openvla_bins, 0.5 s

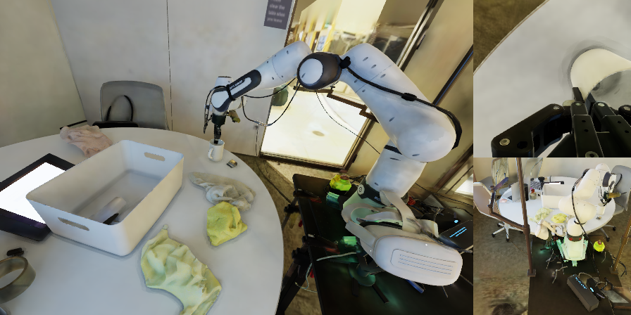R -116 -91 1072, -17 84 52, 17 54 -82, 6. Camera 594, 14 -84 -53

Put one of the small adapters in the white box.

128 128 128 127 127 128 90
